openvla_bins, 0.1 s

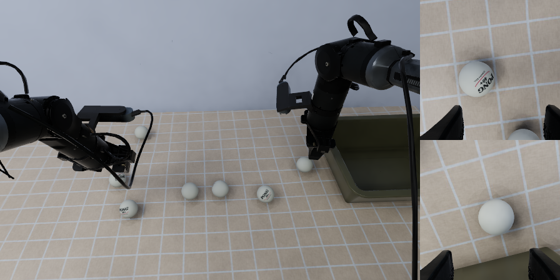R 234 10 586, 10 66 75, 19 -75 63, 55. L -209 56 555, 9 39 92, 99 2 -10, 54. Camera 537, -2 -70 -71

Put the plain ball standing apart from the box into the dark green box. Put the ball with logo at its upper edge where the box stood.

128 131 131 126 128 125 140 125 129 130 128 127 130 140
